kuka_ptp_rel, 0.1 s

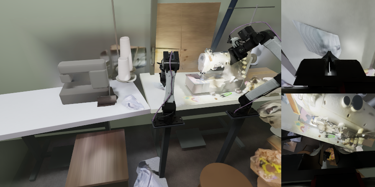R joints 28 60 92 -82 12 -2, 185 -218 322, 65 11 -75, 36 -91 18, 36. L joints -11 113 74 -24 3 -3, 424 184 27, 45 -13 -88, -16 -98 6, 0. Camera -737 562 767, 82 -12 -57, -15 -99 -1

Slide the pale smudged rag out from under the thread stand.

R: PTP_REL {A1 2.26, A2 0.49, A3 -0.46, A4 0.20, A5 0.64, A6 1.18}
L: PTP_REL {A1 -0.57, A2 -1.09, A3 -1.23, A4 -0.53, A5 -0.81, A6 -2.42}
L: GRIP(0.2)
